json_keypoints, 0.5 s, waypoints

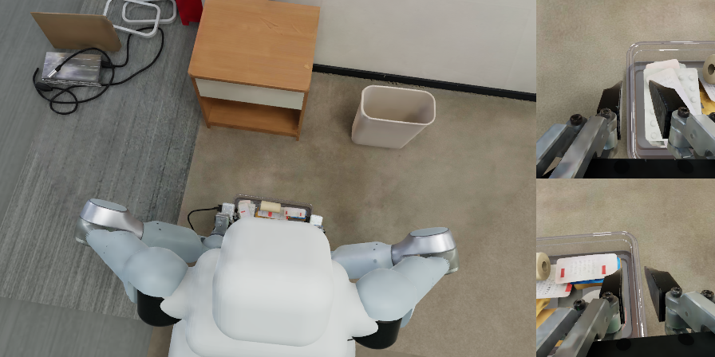R 312 -136 104, 64 -2 -77, -4 -100 -1, 21. L 325 162 105, 65 -3 -76, -4 -100 0, 25. Camera -5 9 1549, 30 2 -95, 10 -100 1
{"right": {"points": [235.0, -133.4, 196.7, 312.6, -115.3, 104.6, 310.9, -156.4, 104.4]}, "left": {"points": [247.2, 166.2, 196.8, 323.7, 140.2, 105.4, 325.7, 184.7, 105.2]}}

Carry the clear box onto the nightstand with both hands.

{"right": {"points": [232.7, -137.0, 158.4, 310.2, -119.8, 66.1, 308.4, -160.4, 66.0]}, "left": {"points": [245.3, 168.1, 159.0, 321.8, 143.3, 67.4, 323.6, 186.1, 67.4]}}
